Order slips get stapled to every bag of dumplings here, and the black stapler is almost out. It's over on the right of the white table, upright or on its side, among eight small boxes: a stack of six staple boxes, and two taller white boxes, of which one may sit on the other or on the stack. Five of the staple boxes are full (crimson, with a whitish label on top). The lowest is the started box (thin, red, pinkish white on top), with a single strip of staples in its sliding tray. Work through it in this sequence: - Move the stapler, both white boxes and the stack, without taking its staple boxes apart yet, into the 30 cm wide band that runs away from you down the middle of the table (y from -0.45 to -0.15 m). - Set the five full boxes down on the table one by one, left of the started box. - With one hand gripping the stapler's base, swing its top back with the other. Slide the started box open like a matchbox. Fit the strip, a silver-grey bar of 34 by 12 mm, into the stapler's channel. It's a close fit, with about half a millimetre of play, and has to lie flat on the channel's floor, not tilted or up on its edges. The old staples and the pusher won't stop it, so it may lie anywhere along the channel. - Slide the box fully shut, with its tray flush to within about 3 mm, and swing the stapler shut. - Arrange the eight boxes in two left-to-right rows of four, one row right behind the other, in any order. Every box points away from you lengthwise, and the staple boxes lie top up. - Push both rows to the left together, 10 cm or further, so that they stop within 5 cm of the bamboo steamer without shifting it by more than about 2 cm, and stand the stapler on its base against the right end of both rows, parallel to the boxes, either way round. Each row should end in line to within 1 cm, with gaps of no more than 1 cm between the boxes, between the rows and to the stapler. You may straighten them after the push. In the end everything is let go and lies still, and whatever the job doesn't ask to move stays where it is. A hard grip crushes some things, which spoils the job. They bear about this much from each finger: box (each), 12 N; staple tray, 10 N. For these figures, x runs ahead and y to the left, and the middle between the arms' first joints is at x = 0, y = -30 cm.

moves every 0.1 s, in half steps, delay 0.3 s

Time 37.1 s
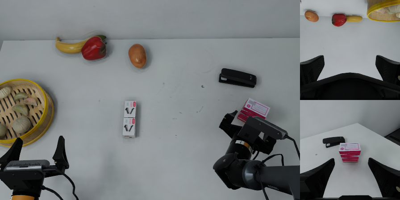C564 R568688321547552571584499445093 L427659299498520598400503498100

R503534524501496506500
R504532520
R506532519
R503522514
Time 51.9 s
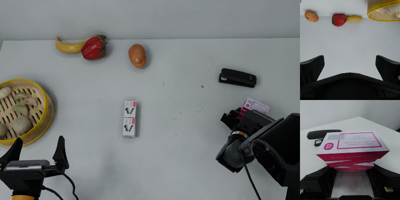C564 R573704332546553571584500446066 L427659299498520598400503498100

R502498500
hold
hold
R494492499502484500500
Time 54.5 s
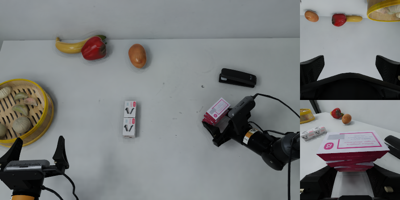C564 R542701329441552562573500569066 L427659299498520598400503498100

R461508492497450497500
R474508495497466497500
R479510496497470497500
R479510498500472498500
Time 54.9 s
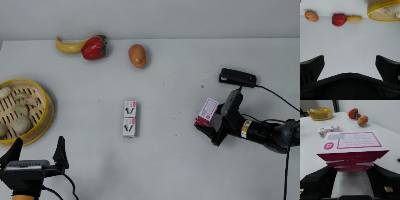C564 R534701329426551543550500587066 L427659299498520598400503498100

R479508498500472498500
R481506496500476498500
R483508498500482500500
R485512499498488502500
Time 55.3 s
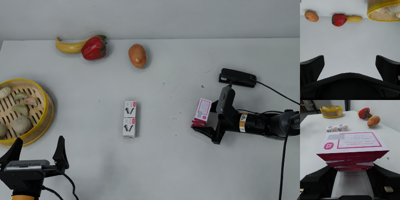C564 R531702328420552529535500594066 L427659299498520598400503498100

R488516501500490502500
R490512502500492502500
R492506502500492502500
R494502501502494502500
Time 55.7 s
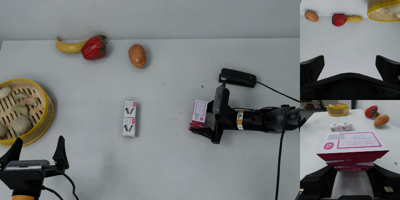C564 R529704328418553522526501596066 L427659299498520598400503498100

R494500501
R496500501
R496500501
hold
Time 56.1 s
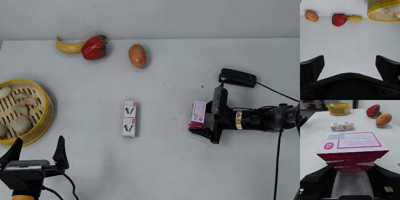C564 R529705328418553520524501597066 L427659299498520598400503498100

hold
hold
hold
hold
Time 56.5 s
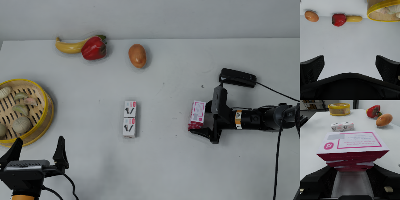C564 R528705328417553519524501597066 L427659299498520598400503498100

R500502500
R500504500
R500504500500500500516
R500504500500500500516
R502504500498500498509
R504508499
R504508499
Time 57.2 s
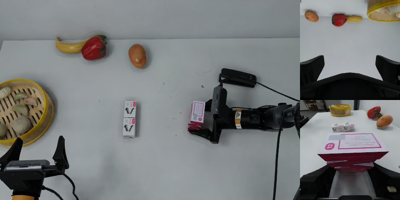C564 R528704328416552519522500597077 L427659299498520598400503498100

R504508499
R520480496
R535452492
R545422490
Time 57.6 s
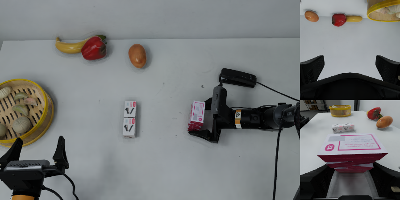C564 R528704328416551519522500598082 L427659299498520598400503498100

R548408485
R535398482503508505500
R519430484503506505500
R508464488501504504500
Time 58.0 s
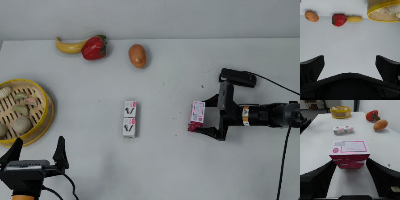C564 R532696328417553519522500598082 L427659299498520598400503498100

R502488491
R503494493
R501494494
R501496494
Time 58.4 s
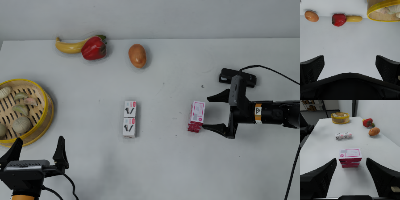C564 R536686327417551522525498597082 L427659299498520598400503498100

R501496496
hold
hold
hold
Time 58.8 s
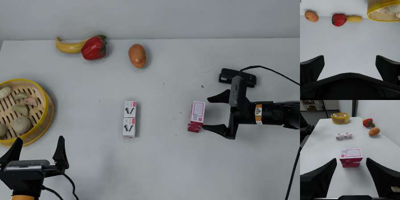C564 R536686326417551522525498597082 L427659299498520598400503498100

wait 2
R507488505505504495496
R514476509508506492500
R519468512512508487500
R524470515511510485500
R527486523518516480494
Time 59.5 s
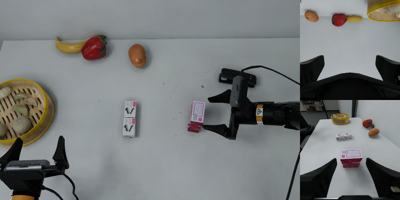C564 R536684326417550524526497597080 L427659299498520598400503498100

R529500528523522474494
R532510536528526469492
R531510540532526466495
R530508543531524465493
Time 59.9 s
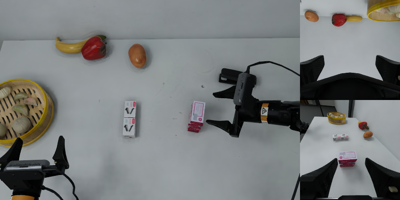C564 R539679328422553533531487594075 L427659299498520598400503498100

R532508542528524461495
R534510542525522458493
R536510541521522456495
R538510543516520453494
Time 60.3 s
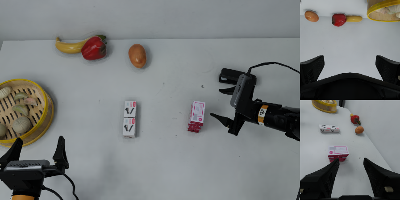C564 R543680333437559551538465586066 L427659299498520598400503498100

R540510542512518452500
R540508544506518452500
R541506548501518451500
R543508548492518453500
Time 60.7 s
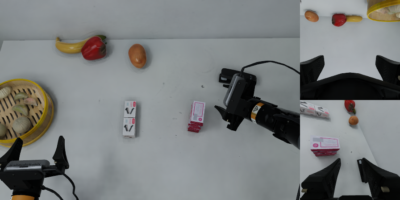C564 R548682338457565563535447577058 L427659299498520598400503498100

R545514547484518454500
R547512545479520462500
R531512530476512473500
R526516525467510479500
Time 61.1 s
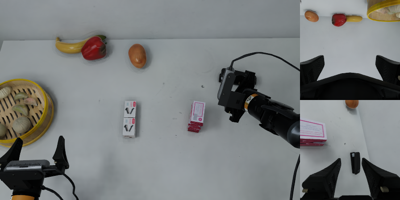C564 R553683345481572567525438574057 L427659299498520598400503498100

R527520529458510487500
R532520536451510490500
R532520536447506501500
R531518528449502511500
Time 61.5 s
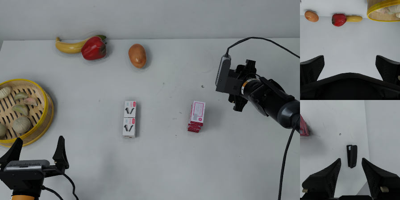C564 R559684352498581559521443579057 L427659299498520598400503498100

R519516514464500512500
R512514510471494517500
R509512512474492520500
R507510513476492522500
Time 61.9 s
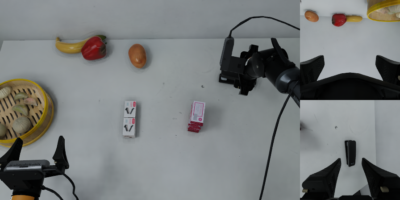C564 R565686359500593537525464590057 L427659299498520598400503498100

R503506505481494516500
R501506504485492516500
R499506504485490518500
R499506506486490519500
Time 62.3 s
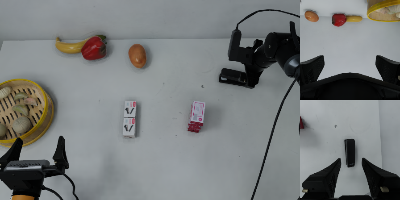C564 R568687362491596526526477594057 L427659299498520598400503498100

R499504506486490519500
R499504504486490519500
R496502501491492514500
R493502497494494510500
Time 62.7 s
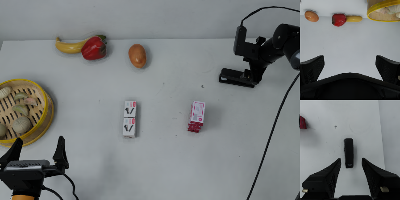C564 R570688365482596520524484596057 L427659299498520598400503498100

R491500496495496505500
R489500496495496503500
R490500494495498503500
R490500494495498503500
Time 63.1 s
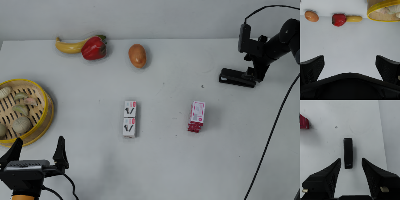C564 R571688366476596517523489597057 L427659299498520598400503498100

R491502496
R493500497
R496500499
hold
